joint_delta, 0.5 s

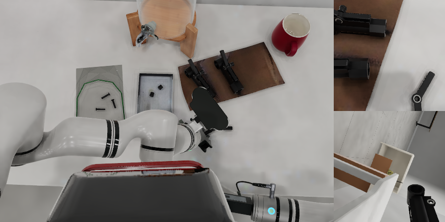R joints -18 109 -104 -54 112 89 -254, 116 -61 124, 18 97 -14, -35 20 91, 30. L joints -67 -124 159 68 -38 -47 -44, 275 -115 22, 23 -35 -91, -84 -54 0, 16. Camera 105 -15 796, 29 0 -96, -1 -100 0

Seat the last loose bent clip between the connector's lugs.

R500500500500500500500470 L495489512471495523501484
